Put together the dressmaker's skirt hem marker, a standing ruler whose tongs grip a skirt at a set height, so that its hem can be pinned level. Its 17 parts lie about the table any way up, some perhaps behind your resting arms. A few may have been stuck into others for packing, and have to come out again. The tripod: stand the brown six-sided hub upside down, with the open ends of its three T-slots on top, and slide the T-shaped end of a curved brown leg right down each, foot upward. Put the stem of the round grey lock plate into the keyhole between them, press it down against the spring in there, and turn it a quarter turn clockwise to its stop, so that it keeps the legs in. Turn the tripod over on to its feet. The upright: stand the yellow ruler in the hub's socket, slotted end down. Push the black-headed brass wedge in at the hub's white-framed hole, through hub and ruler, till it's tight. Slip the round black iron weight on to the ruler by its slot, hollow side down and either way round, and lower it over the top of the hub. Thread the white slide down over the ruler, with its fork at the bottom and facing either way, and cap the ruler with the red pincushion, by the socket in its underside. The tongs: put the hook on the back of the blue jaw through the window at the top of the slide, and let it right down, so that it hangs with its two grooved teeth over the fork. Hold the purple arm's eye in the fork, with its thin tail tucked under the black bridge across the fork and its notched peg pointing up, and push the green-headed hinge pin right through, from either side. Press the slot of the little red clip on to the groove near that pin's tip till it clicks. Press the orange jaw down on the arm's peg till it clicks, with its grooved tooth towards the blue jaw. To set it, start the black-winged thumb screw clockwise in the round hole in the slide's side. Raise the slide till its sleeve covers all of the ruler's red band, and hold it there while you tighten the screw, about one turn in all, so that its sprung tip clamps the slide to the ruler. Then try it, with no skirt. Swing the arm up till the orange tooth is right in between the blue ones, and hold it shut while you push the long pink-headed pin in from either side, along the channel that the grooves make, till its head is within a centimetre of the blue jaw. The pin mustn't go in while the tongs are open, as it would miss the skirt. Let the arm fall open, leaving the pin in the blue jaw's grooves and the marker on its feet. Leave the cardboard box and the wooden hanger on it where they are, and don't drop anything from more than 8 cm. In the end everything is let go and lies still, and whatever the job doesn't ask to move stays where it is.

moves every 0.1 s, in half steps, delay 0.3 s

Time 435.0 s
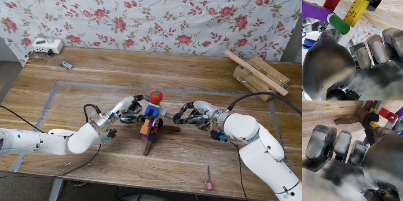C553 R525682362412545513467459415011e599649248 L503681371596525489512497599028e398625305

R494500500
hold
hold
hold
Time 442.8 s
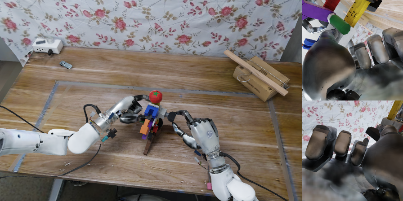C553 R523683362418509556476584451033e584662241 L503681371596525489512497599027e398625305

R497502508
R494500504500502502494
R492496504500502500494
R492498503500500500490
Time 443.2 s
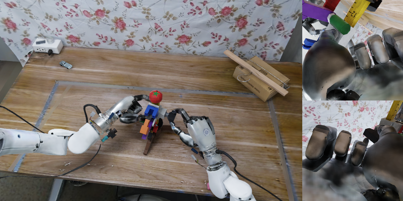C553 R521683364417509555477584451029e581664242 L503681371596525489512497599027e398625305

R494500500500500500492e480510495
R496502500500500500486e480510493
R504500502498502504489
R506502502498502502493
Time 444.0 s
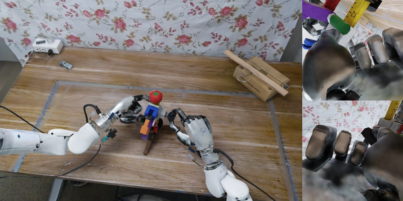C553 R519683364417509555476584451011e577665242 L503681371596525489512497599027e398625305

hold
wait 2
R500500502478500505493
R498498502457498511493
R497496492449498515493
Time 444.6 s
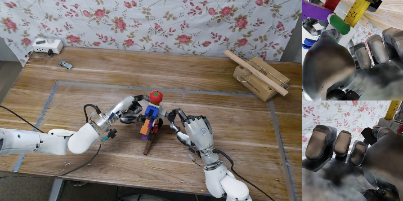C553 R519683364417509556476584451011e577665240 L504681371596525489512497599027e398625305

R497496490445498520493
R497496490443498524493
R497496492443498524493
R498496494443500524493
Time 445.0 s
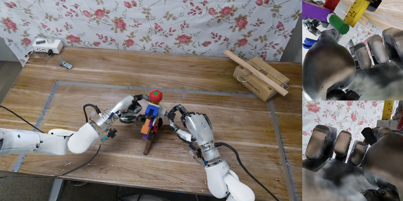C553 R519683365416518551469562427011e578665232 L503681372596525490512497599027e398625305

R496494496443500522493
R496494496443498522493
R498492498443498524493
R496492502443498524493
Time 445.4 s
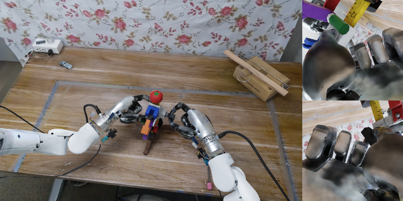C553 R519682365412522541463519409011e577665225 L503681371596525489512496599027e398625305

R496492504443498522493 L498498504
R496492504443498522493 L498498504
R496490504443500524493 L498498504
R496490506443500524493 L498498504
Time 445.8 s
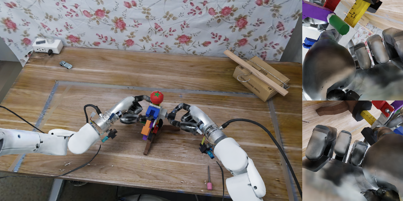C553 R519682365407522531464473411011e576665230 L504682371596525488513497599026e398625305

R497492508443498524493 L498500506
R497492508441496524493 L496500506
R497492508441496522493 L496500506
R497492508443498522493 L498500506
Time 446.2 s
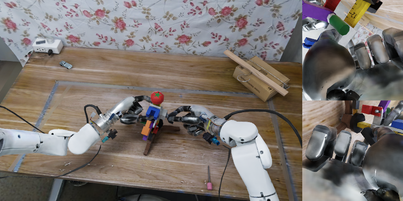C553 R519682365404516522473433431011e577664247 L504681370596525488513497599026e398625305

R497494508443498524493 L498500504
R497494508441496524493 L498500504
R500494506439498520493e587358603
R500494504431498522493e551358613
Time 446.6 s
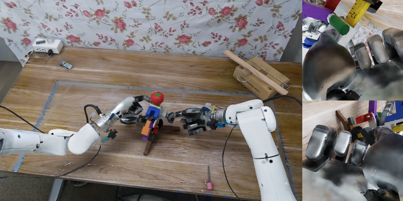C553 R519682365401506516489407466011e582656267 L504682370596525488513497599026e398625305

R504494502422498527493e508366626
R506496504423498525493e460386627 L504498500
R502496506429498525493 L504498502
R498496506459498513493 L500498504
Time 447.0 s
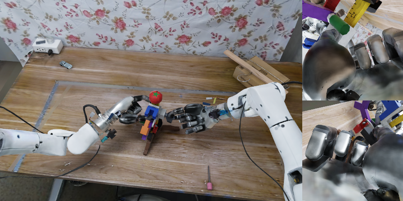C553 R518682366401496514505400503011e591637284 L503682371596525489512497599026e398625305

R498496506486498501493e464468538 L500498506
R498496504 L500498504
hold
hold
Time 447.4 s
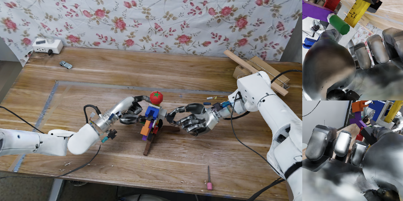C553 R519683366402487517519410539011e582623302 L503682370596525488513497599026e398625305

hold
hold
hold
hold
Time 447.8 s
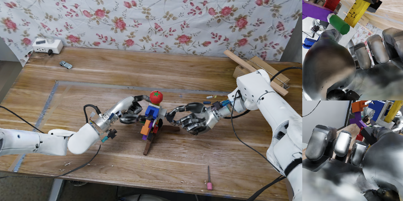C553 R519682366402488516518410539011e581622303 L503681371596525489512497599026e398625305

R504498496500500500529
R510496493500500500529
R508498496500500500517
R508506499 L505500492
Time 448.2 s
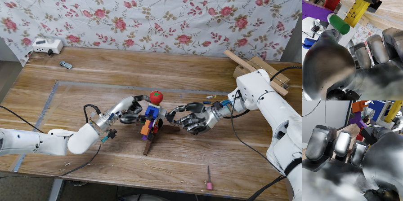C553 R519682366402488516517409539016e581621303 L503681371596525489512497599026e398625305

R525508490 L505500492
R547510481 L505500492
R547512483517504491505e573494451 L504500494
R533510490533508486505e595502422 L504500494
